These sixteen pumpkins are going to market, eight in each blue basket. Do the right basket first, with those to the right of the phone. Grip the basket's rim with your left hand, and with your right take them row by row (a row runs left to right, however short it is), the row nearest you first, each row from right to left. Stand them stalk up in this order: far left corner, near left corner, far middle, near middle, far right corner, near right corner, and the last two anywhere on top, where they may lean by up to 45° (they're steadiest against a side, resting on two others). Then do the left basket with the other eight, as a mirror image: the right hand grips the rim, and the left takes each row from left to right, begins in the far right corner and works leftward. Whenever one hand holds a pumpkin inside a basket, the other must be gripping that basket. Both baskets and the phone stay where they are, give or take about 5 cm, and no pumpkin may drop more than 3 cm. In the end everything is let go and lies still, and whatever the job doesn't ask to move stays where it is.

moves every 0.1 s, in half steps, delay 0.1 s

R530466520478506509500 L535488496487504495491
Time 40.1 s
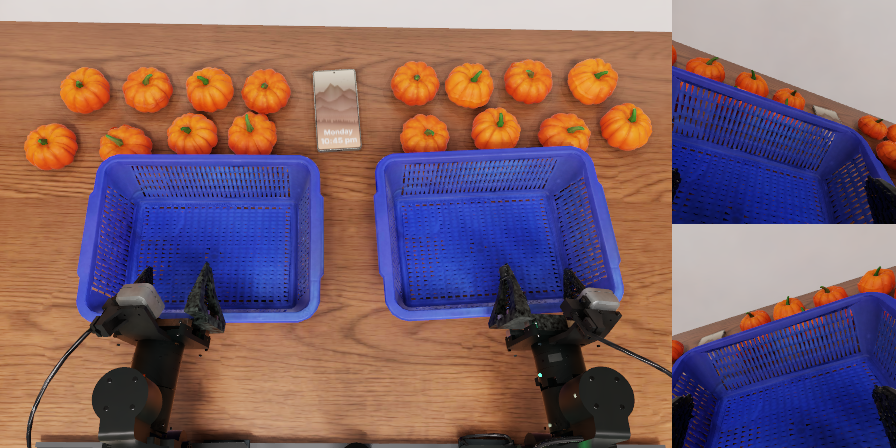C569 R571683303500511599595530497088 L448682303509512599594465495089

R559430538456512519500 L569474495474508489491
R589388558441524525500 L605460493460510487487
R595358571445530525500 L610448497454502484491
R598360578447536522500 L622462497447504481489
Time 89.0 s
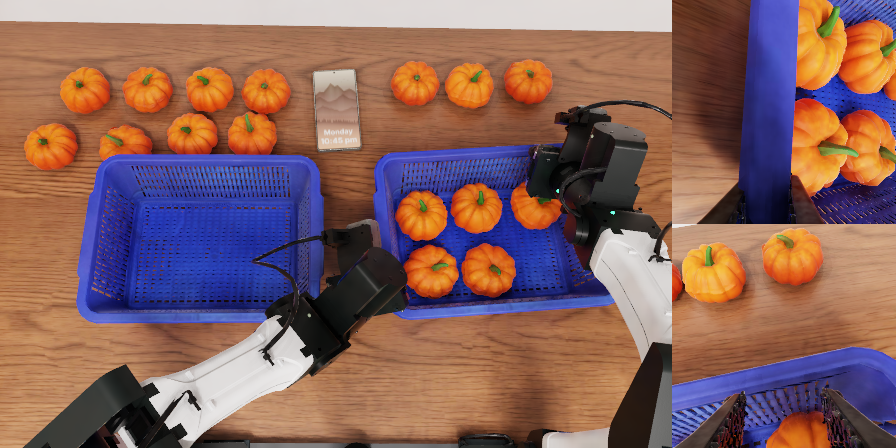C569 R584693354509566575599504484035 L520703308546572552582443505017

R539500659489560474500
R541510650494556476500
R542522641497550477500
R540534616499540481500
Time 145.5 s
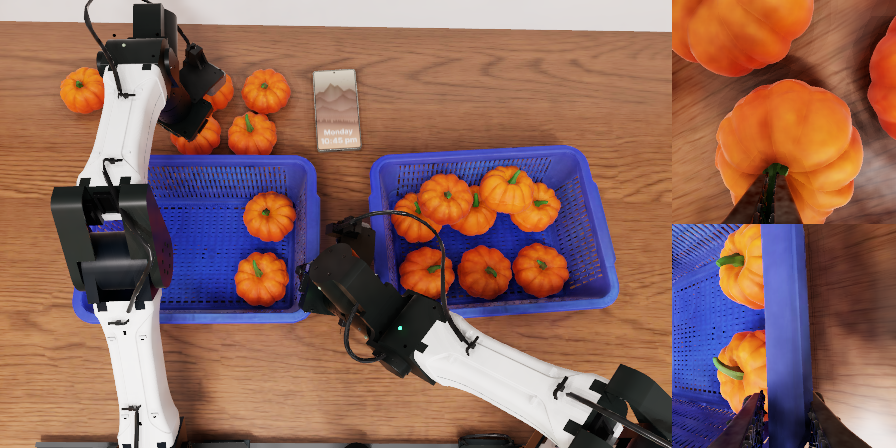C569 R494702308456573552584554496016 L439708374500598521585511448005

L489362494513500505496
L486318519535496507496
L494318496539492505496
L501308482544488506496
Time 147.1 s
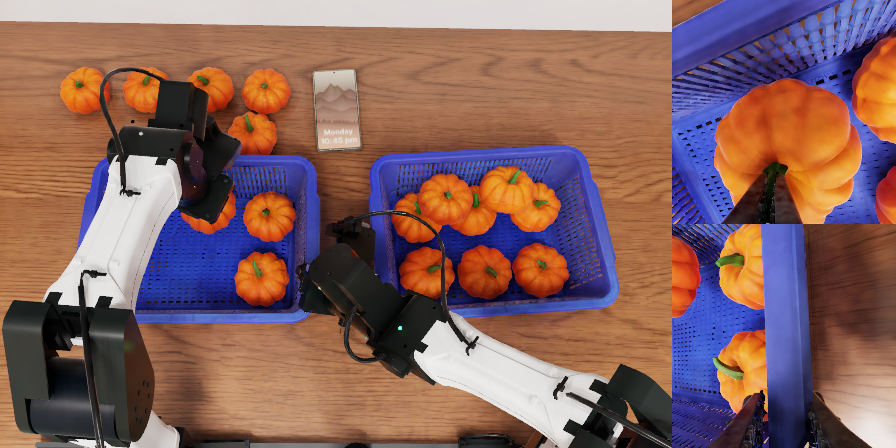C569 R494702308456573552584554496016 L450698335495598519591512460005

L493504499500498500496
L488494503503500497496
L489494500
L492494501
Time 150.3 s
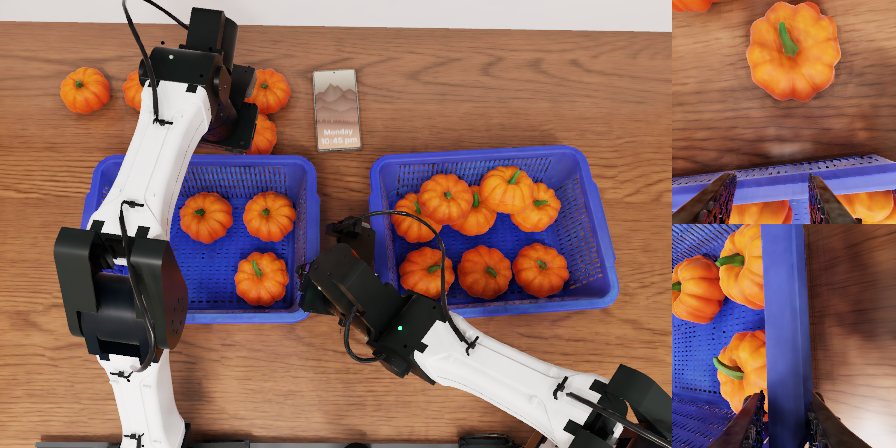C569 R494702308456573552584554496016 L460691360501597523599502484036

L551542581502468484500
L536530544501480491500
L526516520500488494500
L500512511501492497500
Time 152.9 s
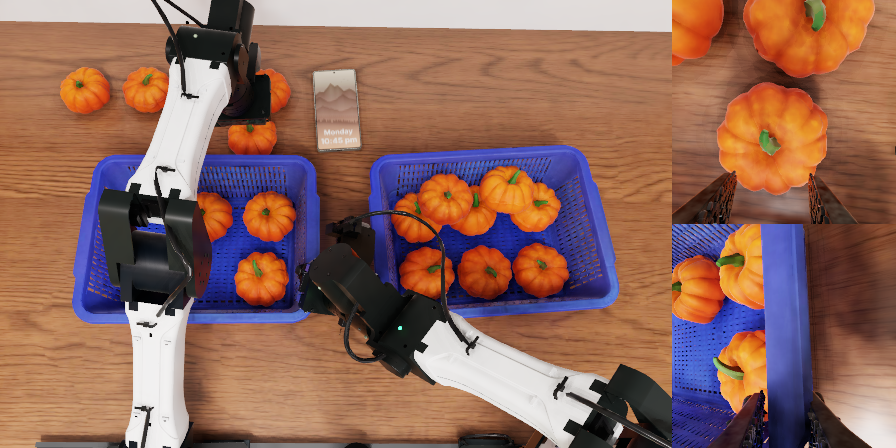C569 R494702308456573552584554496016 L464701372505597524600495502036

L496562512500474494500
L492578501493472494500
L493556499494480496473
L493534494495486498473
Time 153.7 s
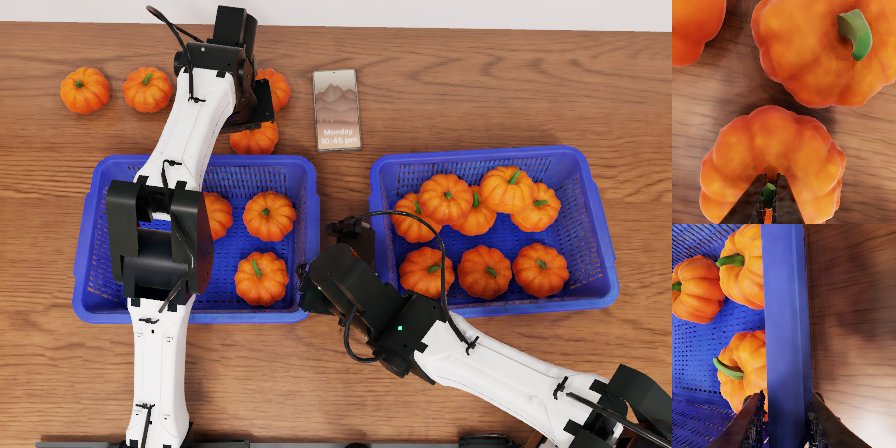C569 R494702308456573552584554496016 L464710375505596526599491514006

L496456495500500500495
L498400494504502500495
L500348504519502499495
L500322515533504495495
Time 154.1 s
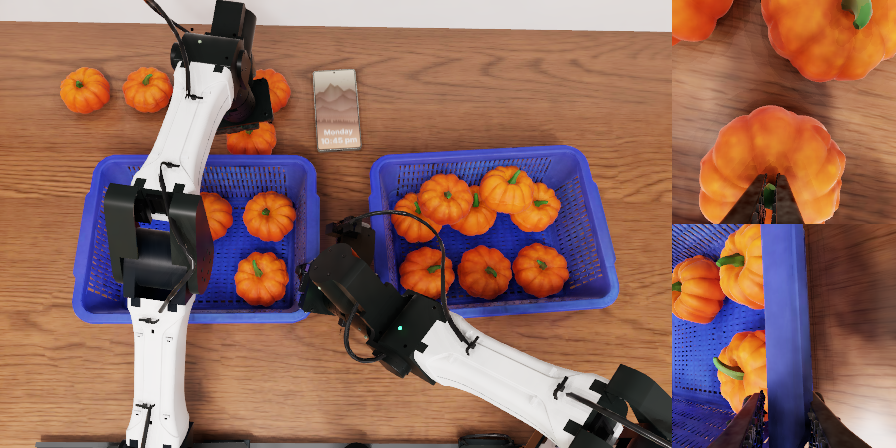C569 R494702308456573552584554496016 L463704373504597523599492515006

L492334480533506495495
L485336454535510496495
L475368404525512498495
L471408369513514499495
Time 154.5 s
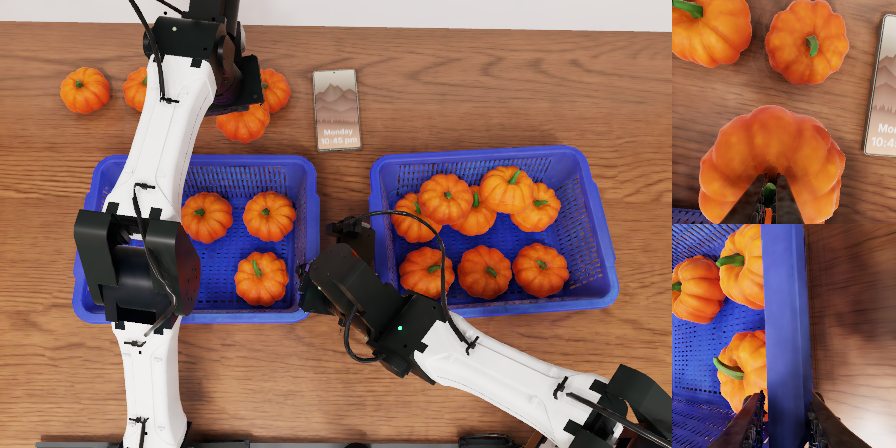C569 R494702308456573552584554496016 L462684369506594535599490511006

L468452346501514502495
L467472345498516501495
L468484342496516502495
L470490339496516500495
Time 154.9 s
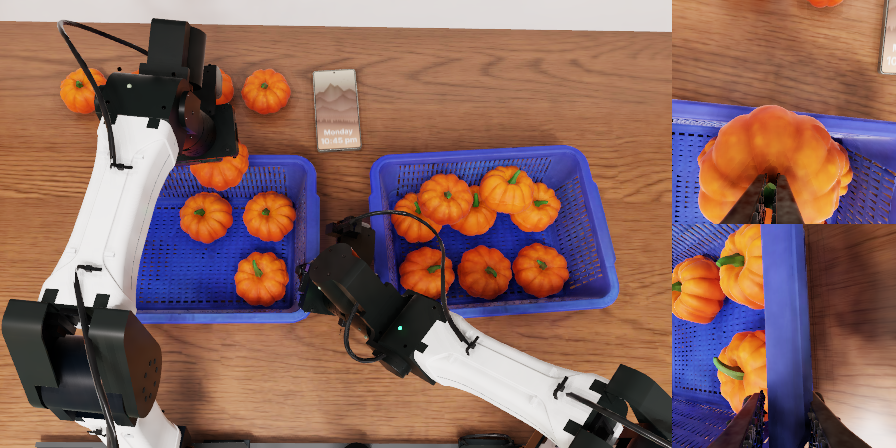C569 R494702308456573552584554496016 L456678344507595531599491506006

L471506354498516501495
L475524367500516500495
L481558397500516500495
L486582421502514499495
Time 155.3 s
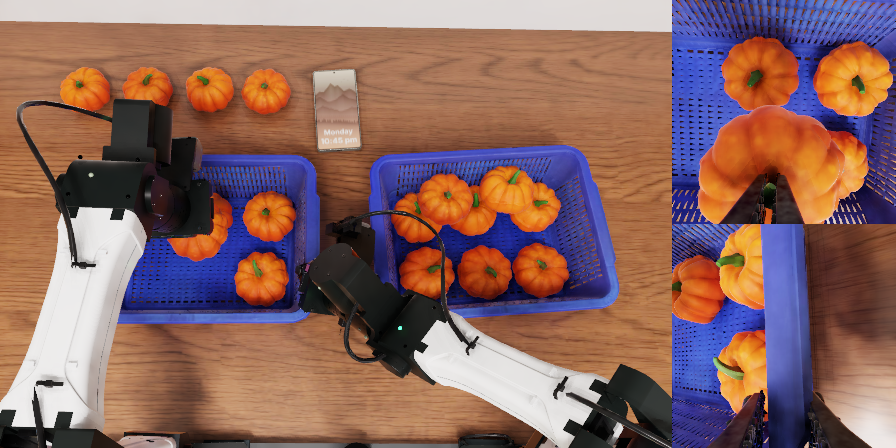C569 R494702308456573552584554496016 L450682320508596527600492501006

L494600448496512500495
L499606466491510499495
L501566482495508498495
L503536486495504498495
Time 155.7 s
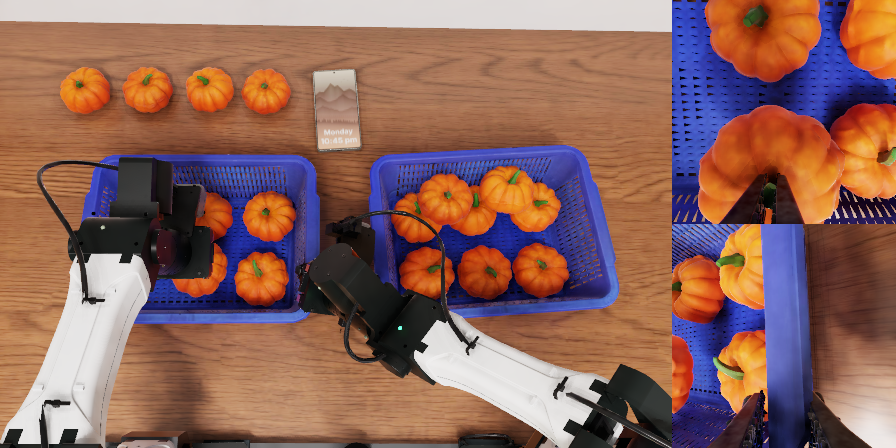C569 R494702308456573552584554496016 L448698312508597525600493496006

L503510492
L503504497
L504504494
L504504494
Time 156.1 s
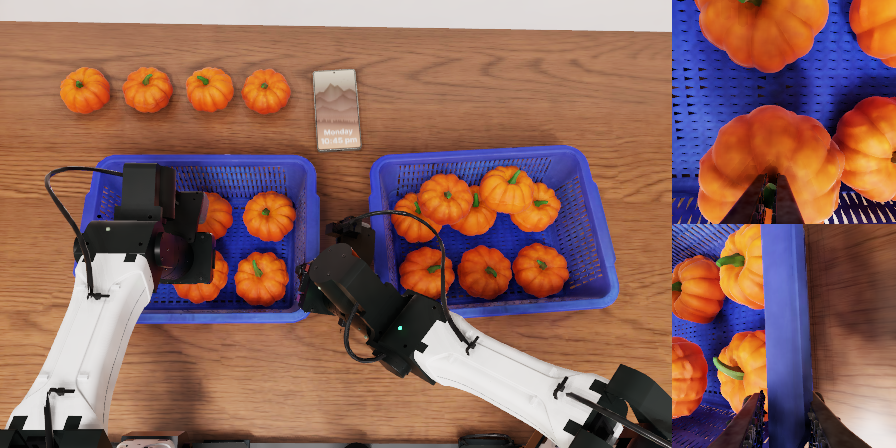C569 R494702308456573552584554496016 L448700312508597523600493496006

L503504497
L503504497
L502504495
L505504496
L505504496
L505504496
L502504495
L503504497
L502502495
L503500497
L503500497
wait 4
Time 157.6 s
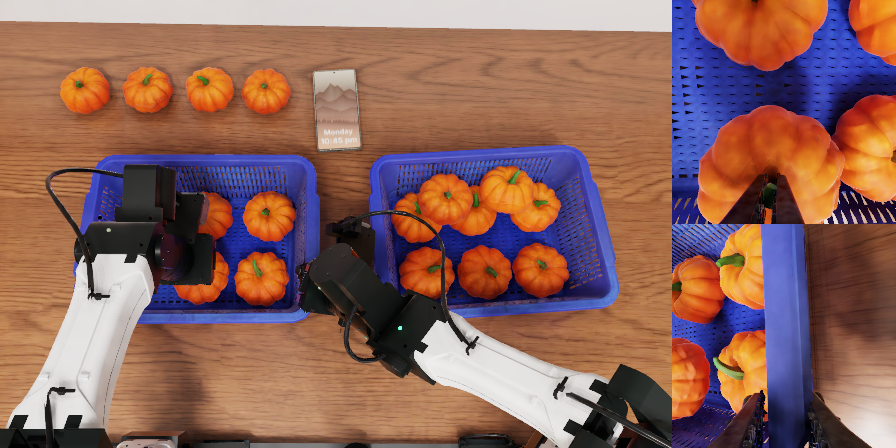C569 R494702308456573552584554496016 L449701311509597523600492496006

hold
hold
L500496500
L500496500
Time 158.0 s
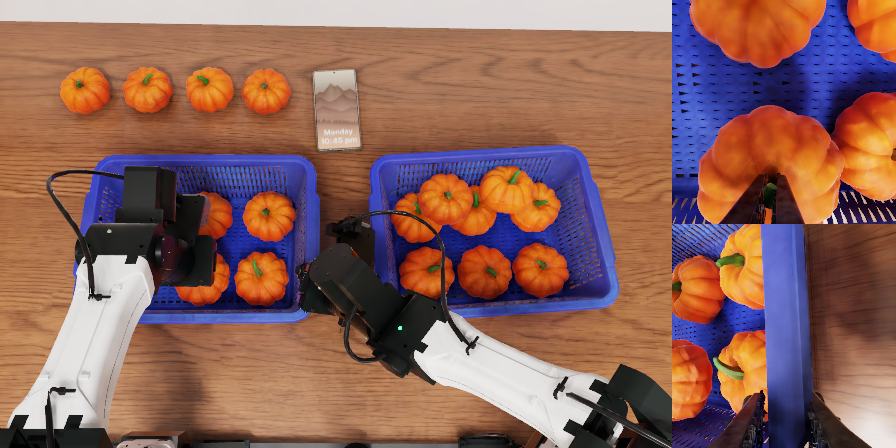C569 R494702308456573552584554496016 L449701311509597523600491495006

hold
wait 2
R500504500 L500516504
R500506500 L499532509
R500506500 L501538502
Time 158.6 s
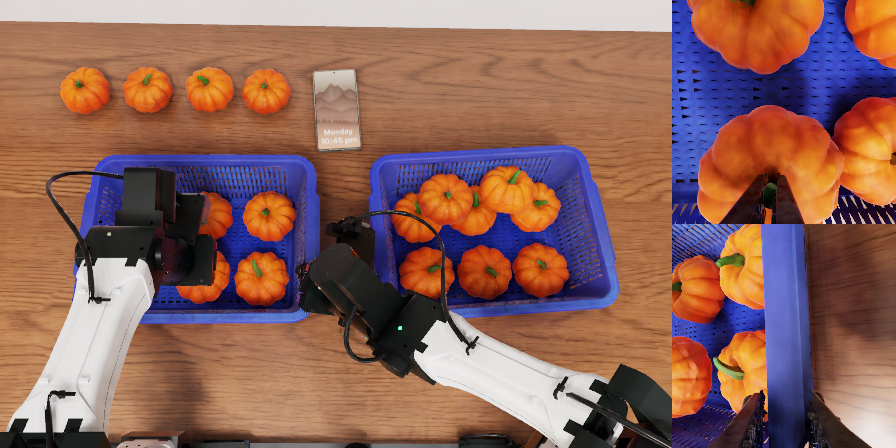C569 R494702308456573553584554496016 L449702312509596526600492495006

R500506500 L500538496
R500506500 L500528494494500500531
R500506500 L500518496494500500531
R502506499 L496462502500500500519
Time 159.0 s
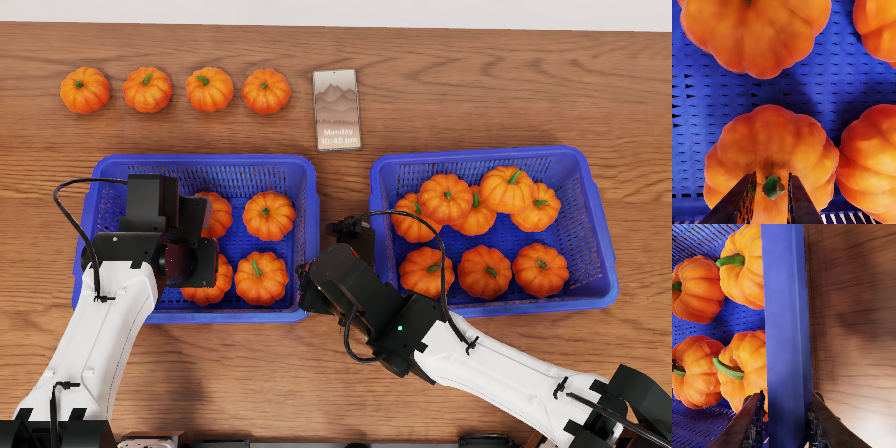C569 R493702308456572553584554496016 L449705312509596526600492495026

R502508499 L491410510505498502500
R502508499 L458400565516492508500
R502508499 L427410626530488515500
R504508498 L403452636525480518500
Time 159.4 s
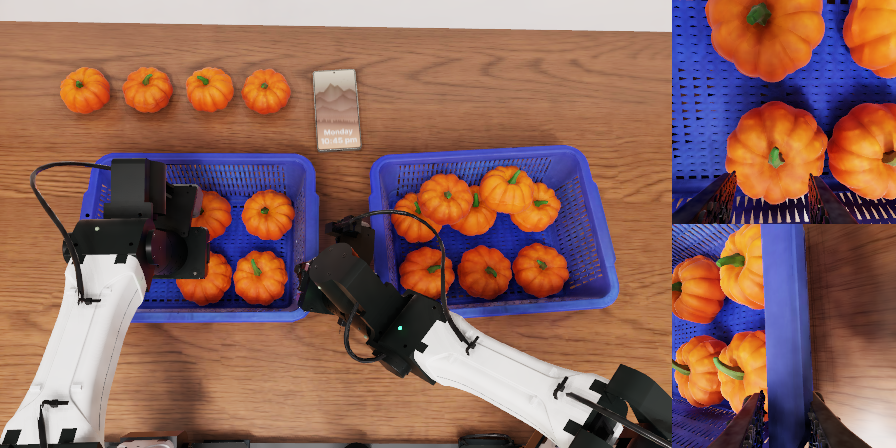C569 R493701308455572553584555496016 L446694316508595530600492497036

R503508497 L394482629517478521500
R501508497 L391488628518472518500
R503508497 L391486632523470514500
R504508498 L391490632526466511500
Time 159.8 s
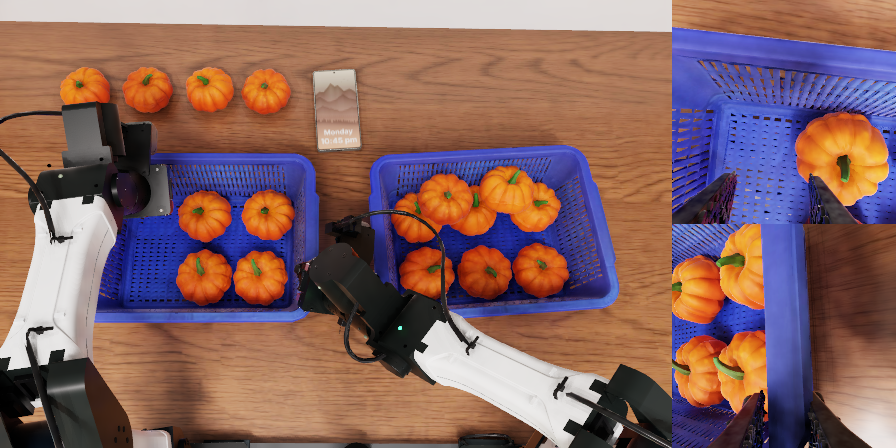C569 R493701308455572553584555496016 L428690341496589545599500510036

R504508498 L392496630525464509500
R503508497 L395502626524466505500
R503508497 L396506624524468505500
R503508497 L398512619521472504500
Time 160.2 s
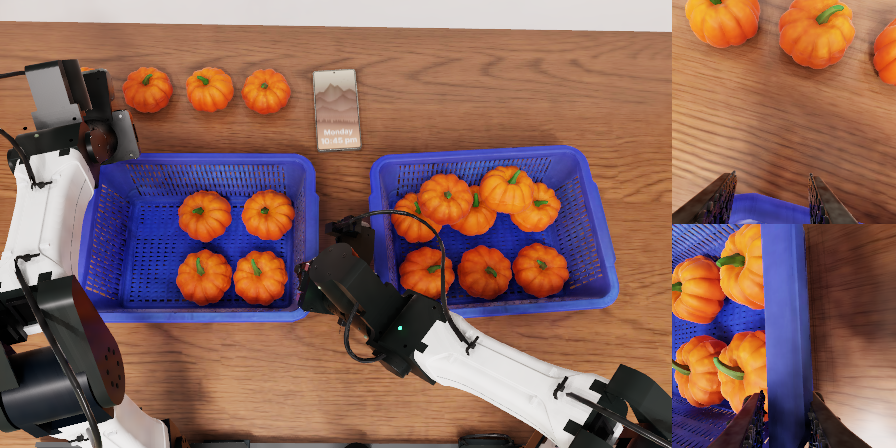C569 R493701308455572553584555496016 L412689362485580558597500525036

R504510498 L403518614519474503500
R504508498 L410526611516478502500
R504508498 L413530608515480500500
R503508497 L430536592512486497500
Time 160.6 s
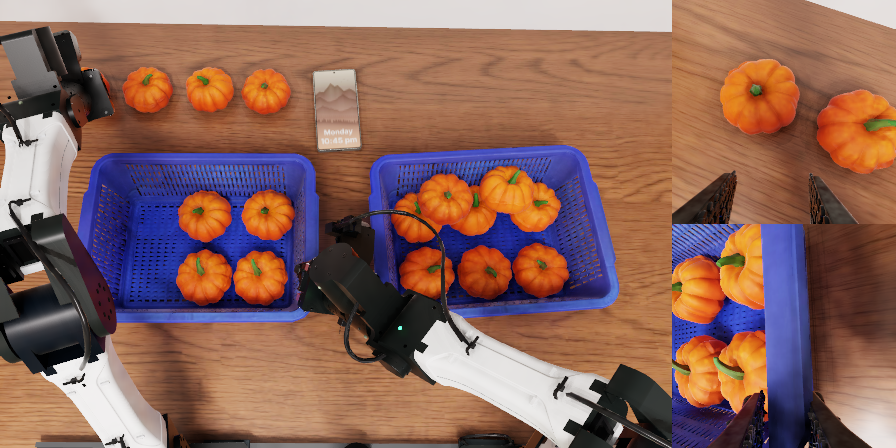C569 R493701308455572553584555496016 L400692378479574564594499533036

R501508497 L446540579508492492500
R503508497 L469530550504494494500
R504508498 L486520528502496495500
R504508498 L497528508497500497500
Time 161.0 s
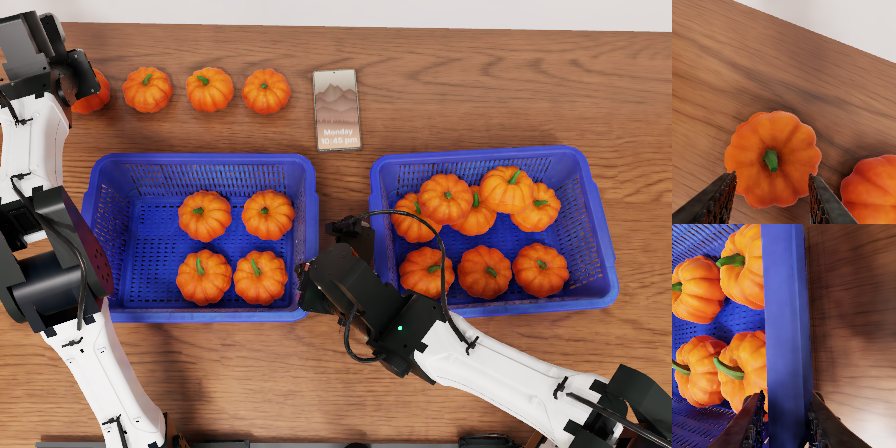C569 R493701308455572553584555496016 L392696388477572566593496536036

R503508497 L500540500494502500500
R501508497 L500540500494502500500
R504508498 L499542498493500499500
R504508498 L499540498493500499500
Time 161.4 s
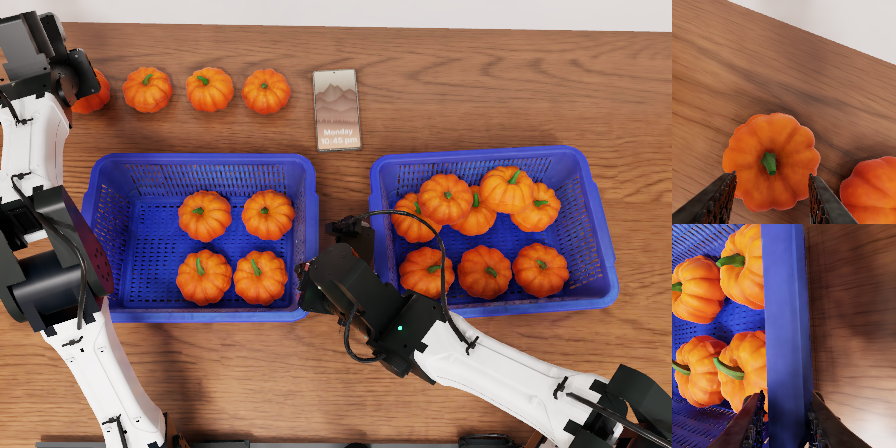C569 R493701308455572553584555496016 L392696389477571566593496536036

R503508497 L499540498493500499500
R501508497 L499540498493500499500
R503508497 L499540498493500499500
R504508498 L499540498493500499500
R504508498 L499540498493500499500
R504508498 L499536498493500499500
R503508497 L499526498
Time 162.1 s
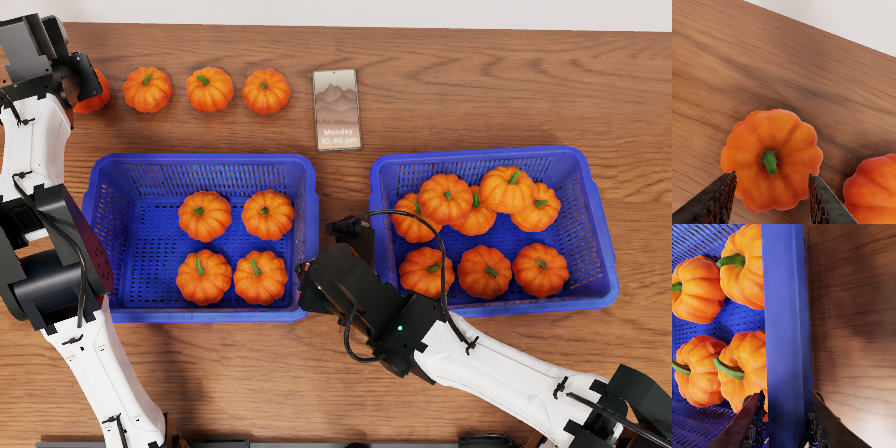C569 R493701308455572553584555496016 L392699389478572565593497535036

R501508497 L500510500
R503508497
R504508498
R504508498
R503512497 L491504519502504506500
R505516496 L484508539505510513500
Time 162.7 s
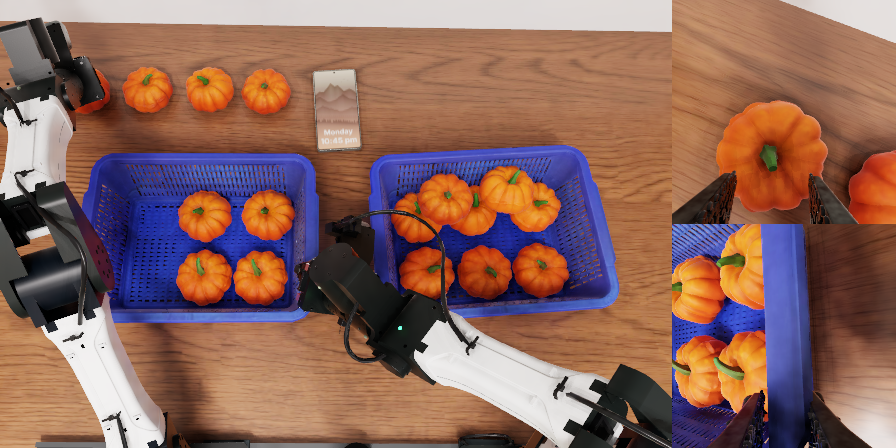C569 R493701308455572553584555496016 L392702389478574564594497535036

R505516496 L479524548503514518500
R507518495 L480530545501516519500
R508520494496500495490 L485512532502512514473
R508518494 L488496518502506510473
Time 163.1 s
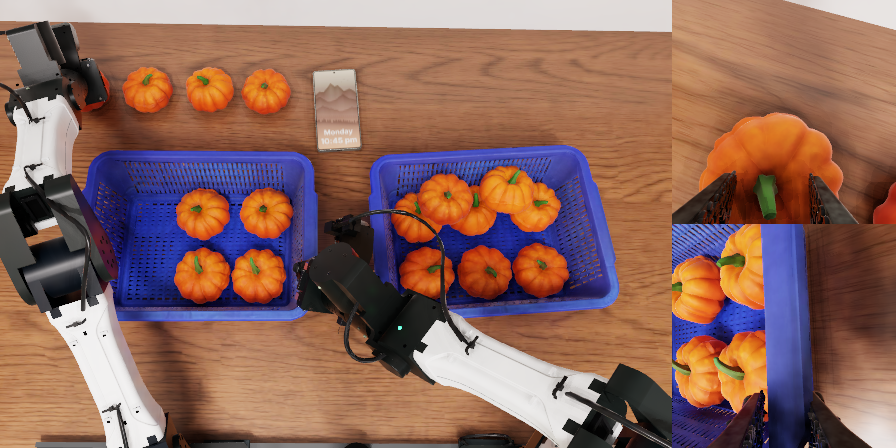C569 R493701309455571553583556497016 L390708395478572566596503529028

R508516492 L495516498497502503480
R508516492 L499536487493500499492
R508516492 L499536487493500499495
R508516492 L501536487490500498500
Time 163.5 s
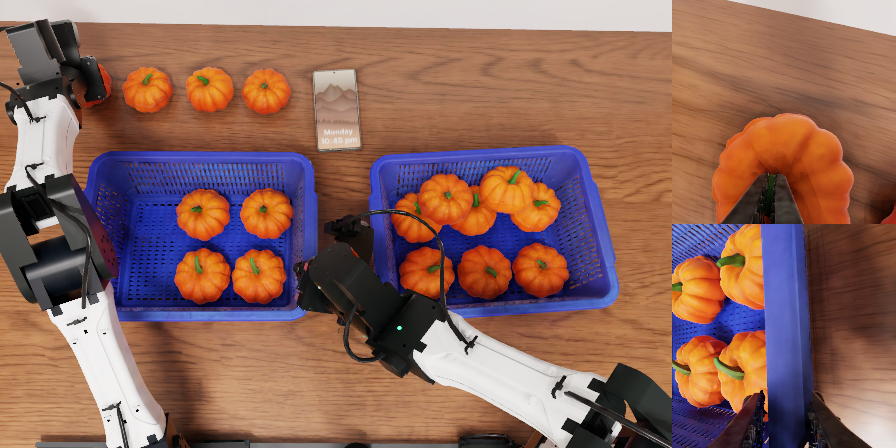C569 R493701309455571553583555497016 L389708396477571567596506527005

R508516492 L500468489496500500500
R508516494 L499400492500498500500
R508516494 L499350492507500501496
R507512495 L496306502520500507496
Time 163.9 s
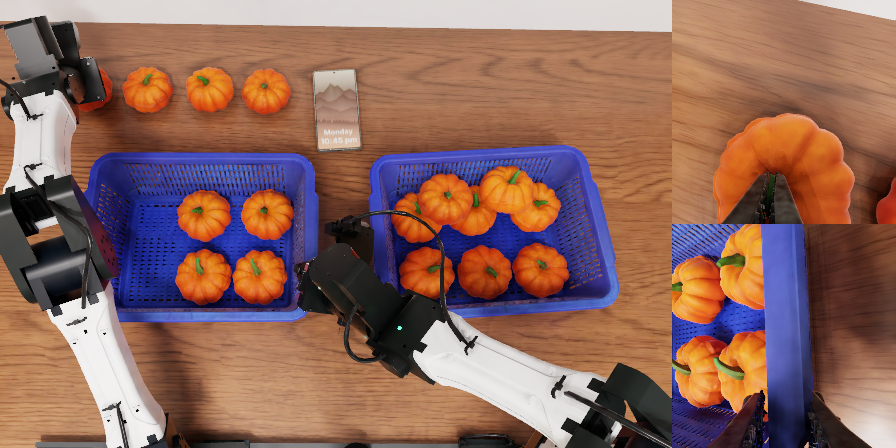C569 R493702308455572553583555496016 L390707393479576562596506526005

R505510496 L506286489527502508496
R505510496 L519282468527506508496
R505510496 L555308434527510508496
R505510496 L585350408523514508496
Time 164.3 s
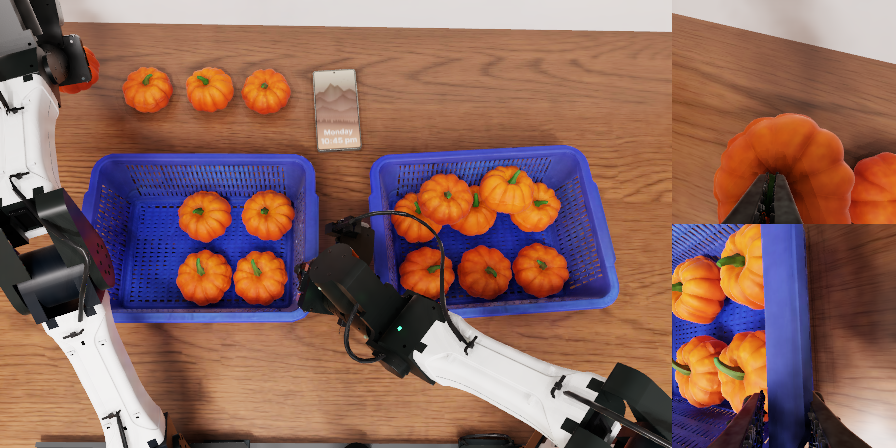C569 R493702308455572553583555496016 L393683388479571567597506525005

R505510496 L605404384512514504496
R503508497 L617436375505516502496
R503508497 L615454370503514501496
R503508497 L600458365504512500496
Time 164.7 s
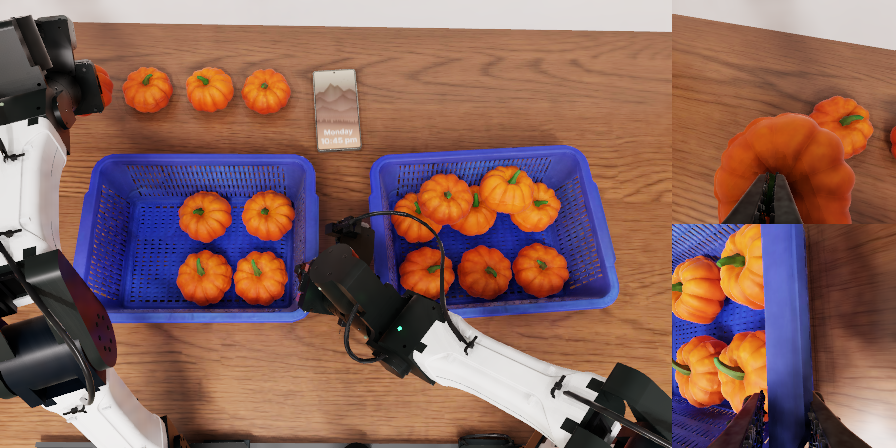C569 R493702308455572553583555496016 L407676369482571568598506519005

R503508497 L589466356500508500496
R503508497 L585476350497504499496
R503508497 L574500376503502501496
R503508497 L558520404510498502496
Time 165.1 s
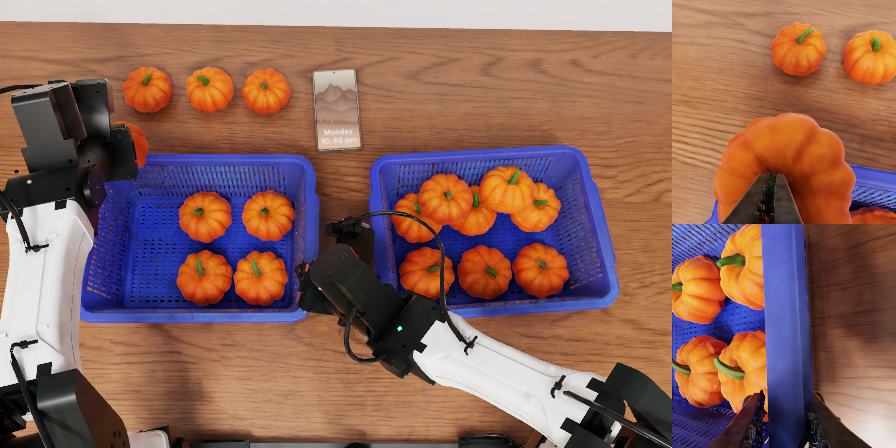C569 R493702308455572553583555496016 L422676345487574566599506513005

R504506498 L539572447504502500496
R504506498 L529614471497506499496
R503506497 L518616486495506498496
R503506497 L514608488493504499496
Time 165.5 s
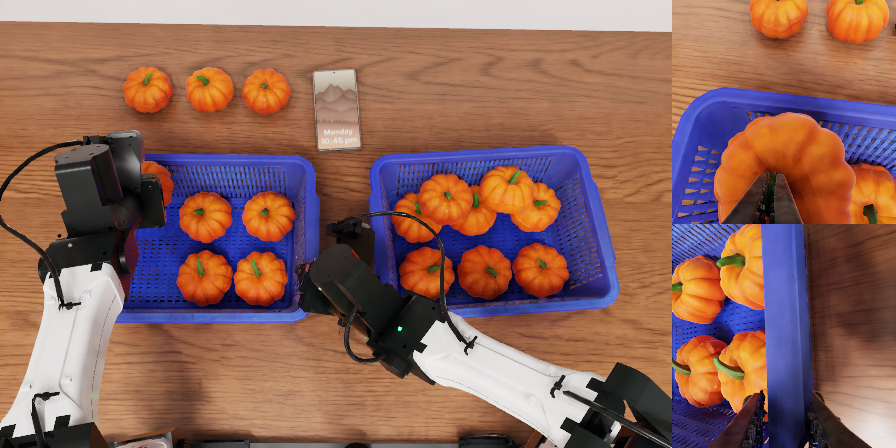C569 R493702308455572553583555496016 L428690336488572568599506510005

R504506498 L510560494
R504506498 L510522498
R503506497 L496496502504500498496
R503506497 L485490500504496500496
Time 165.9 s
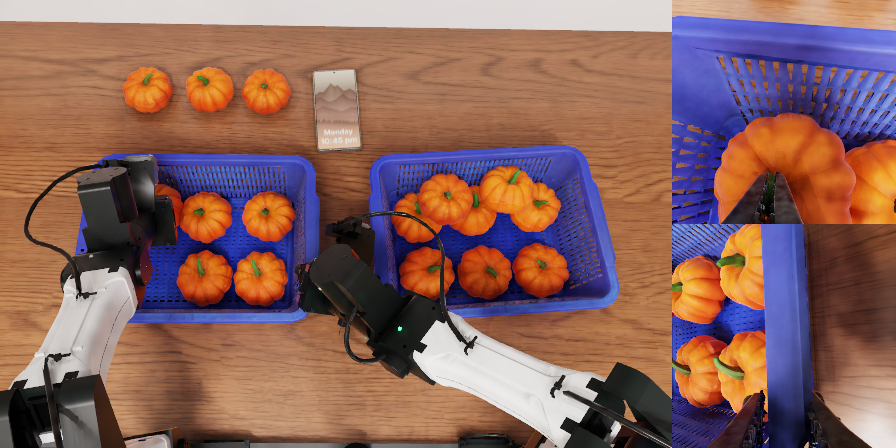C569 R493702308455572553583555496016 L428701335489575566599506510005

R504506498 L487492499
R504506498 L491492499
R504506498 L496492500
R503506497 L498492501
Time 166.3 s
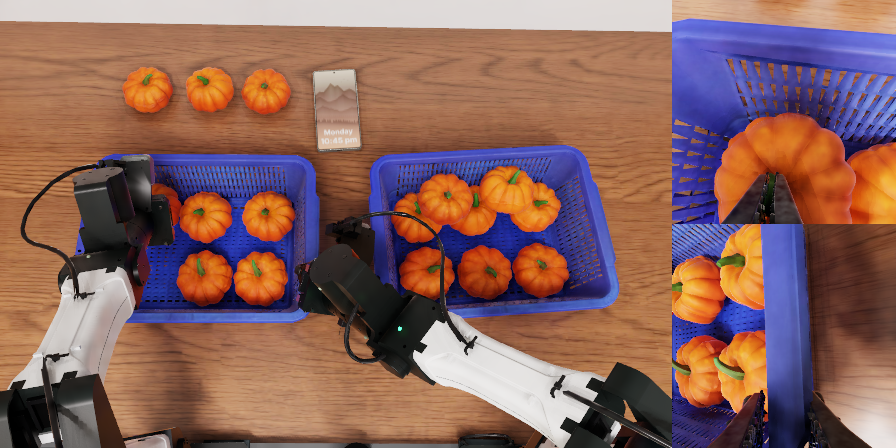C569 R493702308455572553583555496016 L427701335488574566599506511005

R503506497 L498492501
R503506497 L497492499
R504506498 L497492499
R504506498 L497492499
R504506498 L498492501
R501506497 L496492502
R501506497 L496492502
R504506498 L496492502
R504506498 L498492501
R502506499 L498492501
R501506497 L495506498
R503506497 L493520494
R504506498 L494528492
R504506498 L497530493
R501506497 L499514498499500498532
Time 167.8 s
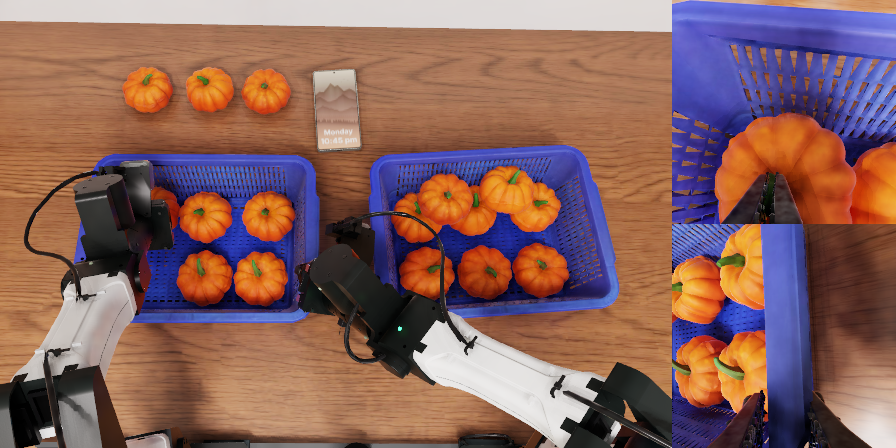C569 R493702308455572553583555496016 L426705334488574567599506511005

R501506497 L500502500501500497532
R504506498 L499440509504502500519
R504506498 L500384515510504502500
R504506498 L492374575509520507500
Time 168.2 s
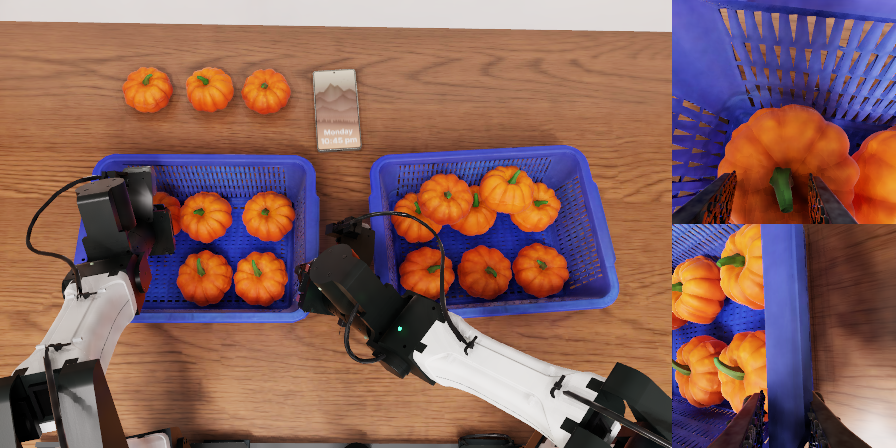C569 R493702308455572553583555496016 L427705331489578561599506510035

R502506499 L485388630509534511500
R503506497 L484436658499552518500
R501506497 L490476658492566523500
R502506499 L491482660497574525500
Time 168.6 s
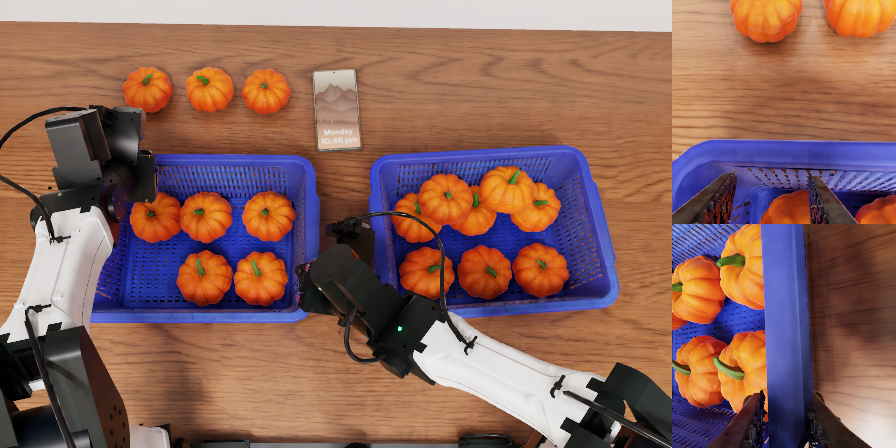C569 R493702308455572553583555496016 L424693351495578562599510494035

R504506498 L493476664505576526500
R504506498 L496484656509570522500
R501506497 L497496649510564520500
R501506497 L499508622511550515500
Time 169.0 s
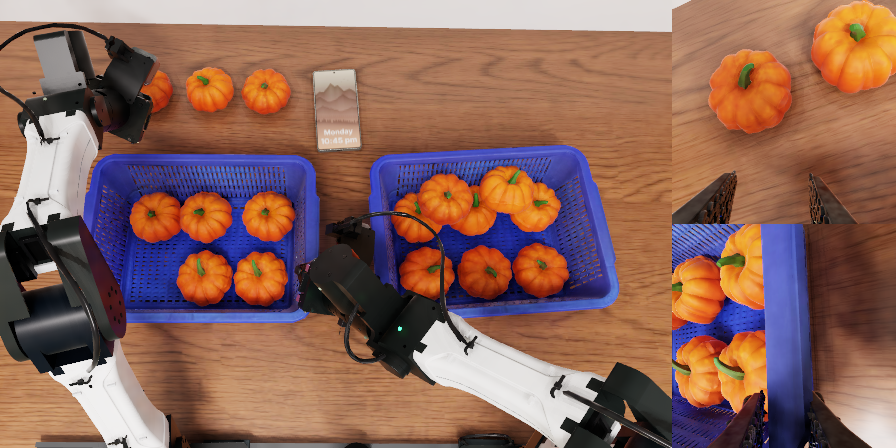C569 R493702308455572553583555496016 L421695378508581558590520460035

R504506498 L500512604511538511500
R504506498 L502498562509524507500
R504506498 L506484534510514502500
R501506497 L508486514506508500500
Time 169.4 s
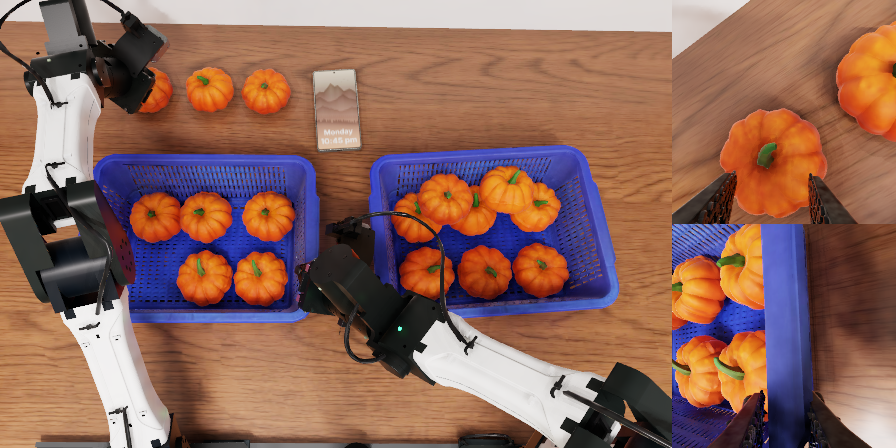C569 R493702308455572553583555496016 L420700393514580558580525445035

R501506497 L506496510506504500500
R504506498 L506498508506504498500
R504506498 L506502504
R504506498 L506504500
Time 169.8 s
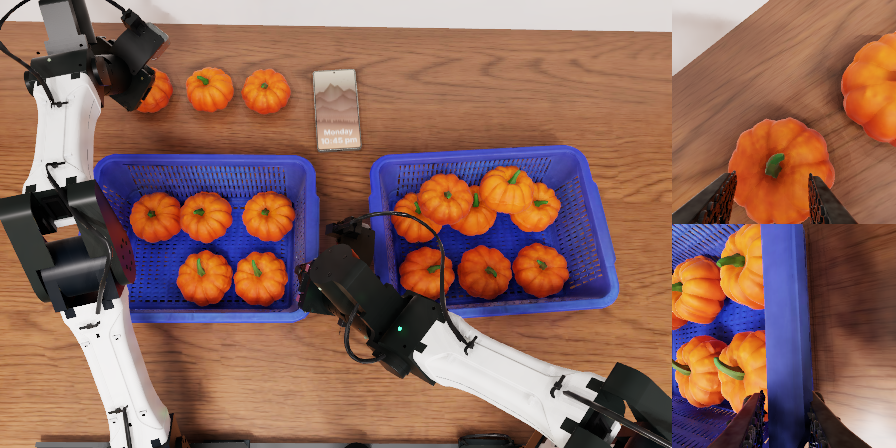C569 R493702308455572553583555496016 L420699394514579560579527445035

R501506497 L506504500
R501506497 L506504500
R504506498 L506504500
R504506498 L504504500
R504506498 L504504500
R501506497 L504504500
R501506497 L504504500
R504506498 L504504500
R504506498 L504504500
R504506498 L503504501
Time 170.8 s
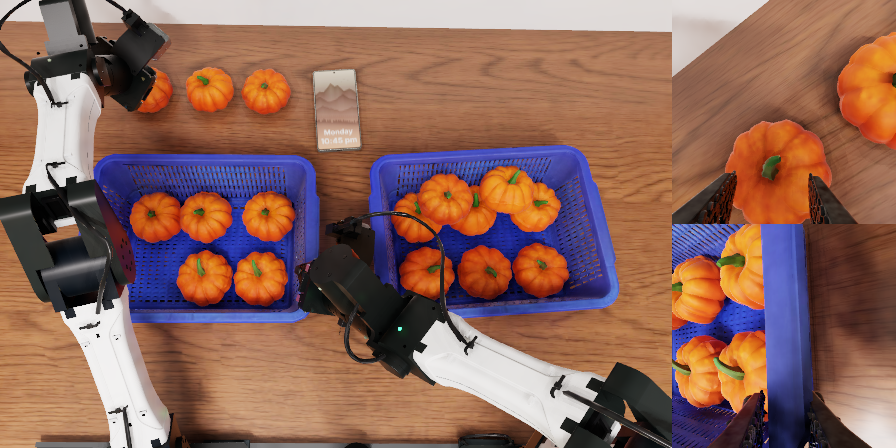C569 R493702308455572553583555496016 L421699394516579560579527444035

R501506497 L502504499
R501506497 L500504500
R504506498 L500504500
R504506498 L494510518503500501500
R504506498 L487518536508500503500
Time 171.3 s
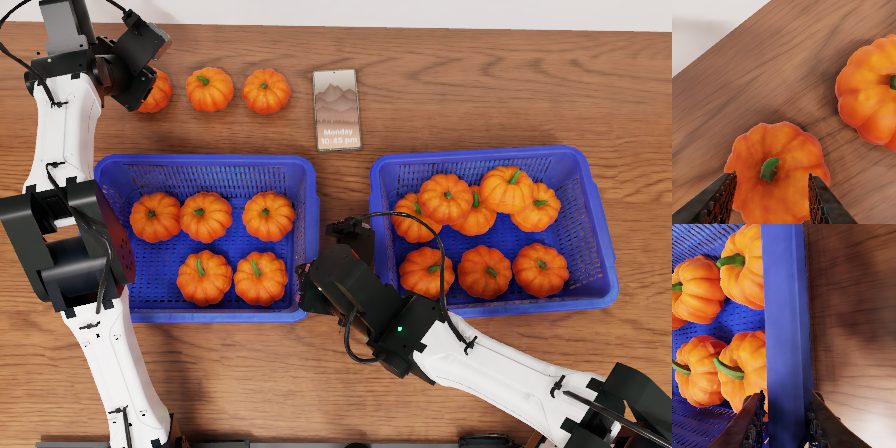C569 R493702308455572553583555496016 L421700395516578560579526444035

R501506497 L481534543508498503500
R501506497 L480540541507498501500
R504506498 L484518528507498501474
R504506498 L488494518507498501474
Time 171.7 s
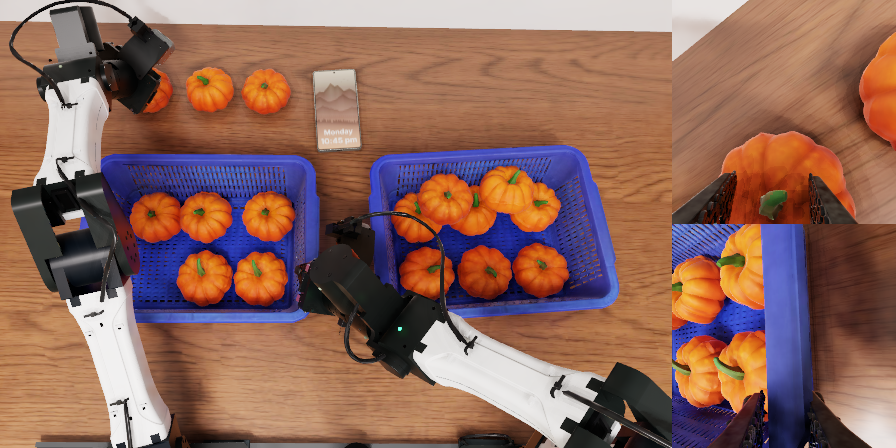C569 R493702308455572553583555496016 L420708400516577562578528444022

R504506498 L491510499498498501479
R502506499 L495528489491498499491
R502506499 L498530486491498499494
R501506497 L497530488491498499500
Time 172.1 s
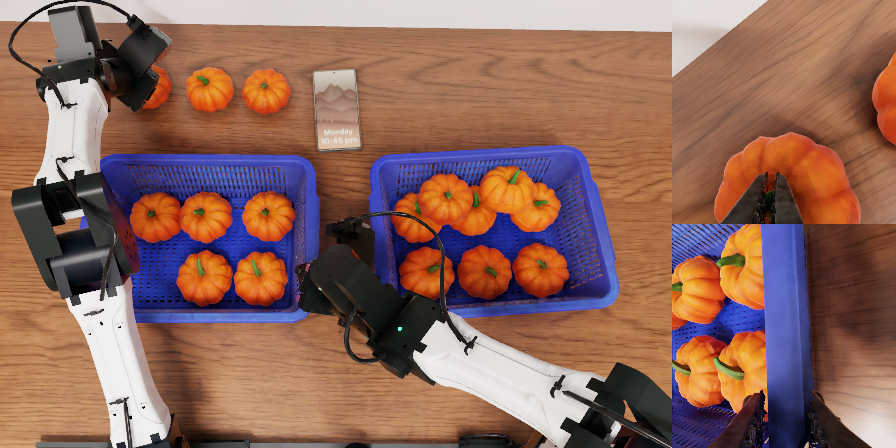C569 R493702308455572553583555496016 L419708401516576563578529444006

R501506497 L498462486494496500500
R504506498 L496394486498494501500
R504506498 L499368455493482503496
R504506498 L496350439497472508496
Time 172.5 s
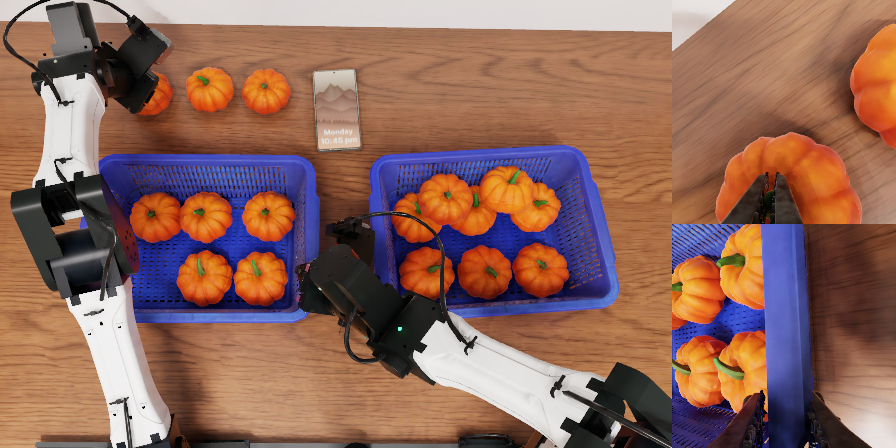C569 R493702308455572553583555496016 L420705396517582555579522443005

R502506499 L509332412498462512496
R502506499 L524324392500456511496
R501506497 L526348376504442509496
R501504497 L523378369508430510496
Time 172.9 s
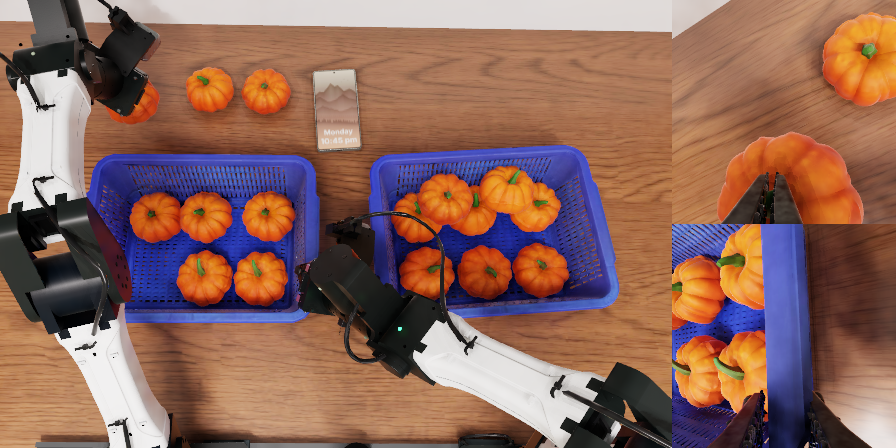C569 R493702308455572553583555496016 L421687381506585553586523455005

R502506499 L509418351509414507496
R504506498 L497446337509404505496
R504506498 L491470333513402505496
R504506498 L487482340520404507496
